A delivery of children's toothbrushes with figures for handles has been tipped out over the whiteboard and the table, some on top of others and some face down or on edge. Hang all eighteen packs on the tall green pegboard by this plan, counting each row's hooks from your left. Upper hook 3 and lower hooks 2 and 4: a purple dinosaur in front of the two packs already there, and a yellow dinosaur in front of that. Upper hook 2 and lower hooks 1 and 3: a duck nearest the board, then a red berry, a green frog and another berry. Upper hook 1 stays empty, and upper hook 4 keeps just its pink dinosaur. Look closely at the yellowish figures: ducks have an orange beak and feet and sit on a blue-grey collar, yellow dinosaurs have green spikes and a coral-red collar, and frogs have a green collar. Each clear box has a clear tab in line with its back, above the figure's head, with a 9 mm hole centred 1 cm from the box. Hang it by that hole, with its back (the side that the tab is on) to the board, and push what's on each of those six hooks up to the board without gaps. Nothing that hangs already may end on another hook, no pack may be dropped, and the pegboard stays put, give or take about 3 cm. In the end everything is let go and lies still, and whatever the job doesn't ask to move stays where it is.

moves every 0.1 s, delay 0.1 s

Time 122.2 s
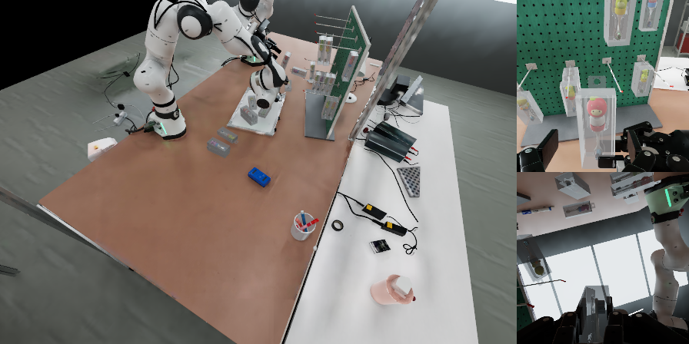C553 R543656562533498595407480532027e440570486 L539637565585543471468501405077e529559683

L512511493
L511511492
L511512492
L510513493
L508514493
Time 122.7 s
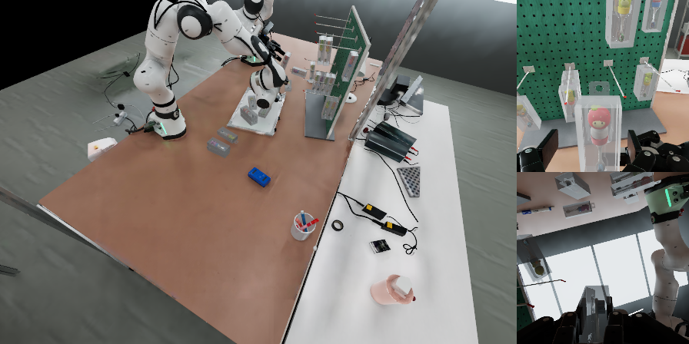C553 R543656562533498595407480532027e440570486 L545638564586542471468501405077e530559683

L505513493
L504513493
L505514492
L505515492
L503515492
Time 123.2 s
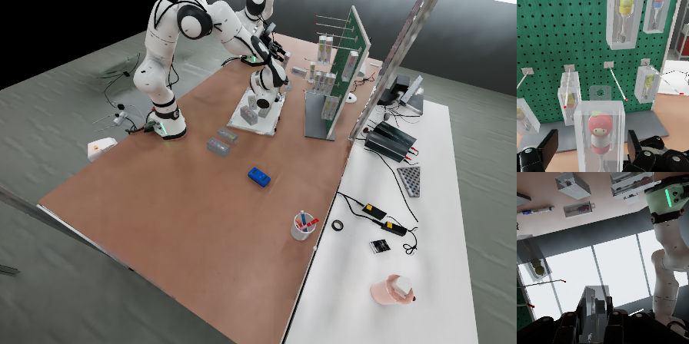C553 R543656562533499594407480532027e440570486 L548639564586542471467501405077e531559683

L501514493
L499513493
L498512493
L498512493
L498512493
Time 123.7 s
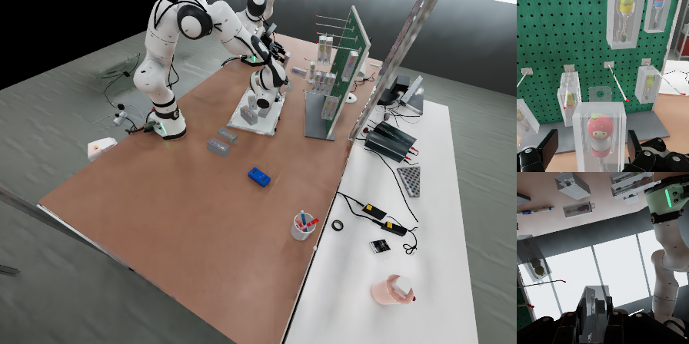C553 R543656563533499595407479532027e440570486 L549640563586541471467502405077e531560682

L498512494
L498509495
L498505496501499502460
L499500497501499501460
L499496499500499499460
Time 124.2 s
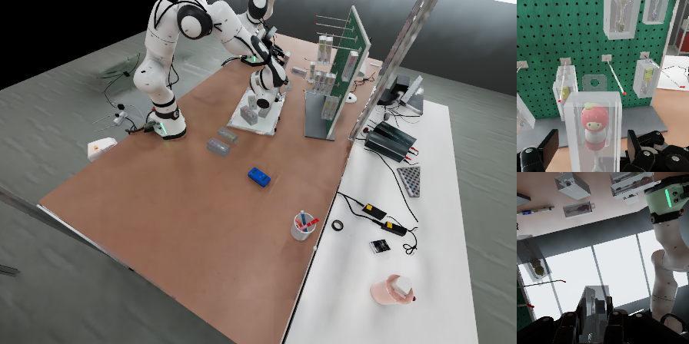C553 R543656563533499594407479532027e440570486 L549644562585544471467501406068e534562681

L499495500501500498460
L499496501501500498460
L499496501501500499460
L500496500501500499460
L500497500500500499460
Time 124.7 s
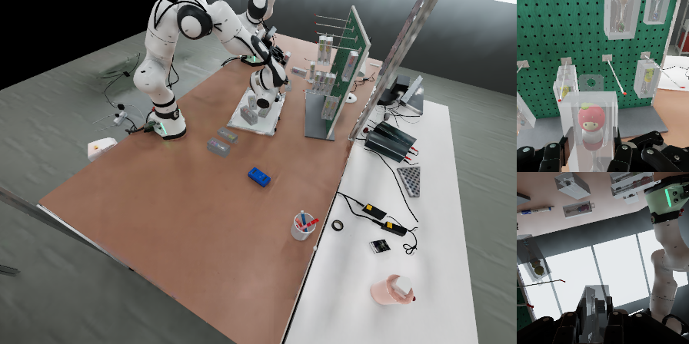C553 R543656563533498595407479532027e440570486 L548643562585544471468501405046e534562680

L500497500
L500498500
L500498500
L500498500
L500498500
L500498500
L500498500
L500498500
L500498500
L500498500
L500498500
L500498500
L500498500
L500498500
L500498500
L500498501
L500498501
L500498501
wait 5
R500502500500500500532
R500502500500500500532
